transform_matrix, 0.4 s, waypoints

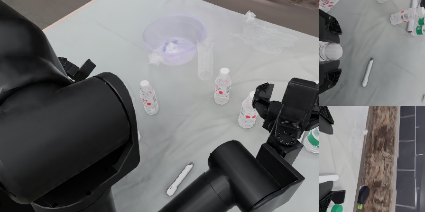R 484 -329 289, 93 27 -25, 28 -96 2, 82. L 168 41 181, 28 -66 -70, -91 -40 2, 33. Camera 16 -397 776, 34 50 -80, 69 -71 -15
right matrix: 0.236 0.281 0.930 0.484 0.088 -0.959 0.268 -0.329 0.968 0.019 -0.252 0.289; gripper: 0.082
left matrix: 0.292 -0.915 0.278 0.168 -0.634 -0.403 -0.660 0.041 0.716 0.016 -0.698 0.181; gripper: 0.033

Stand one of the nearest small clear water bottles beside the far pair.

left matrix: 0.293 -0.903 0.315 0.319 -0.616 -0.430 -0.660 0.011 0.731 -0.001 -0.682 0.202; gripper: 0.000
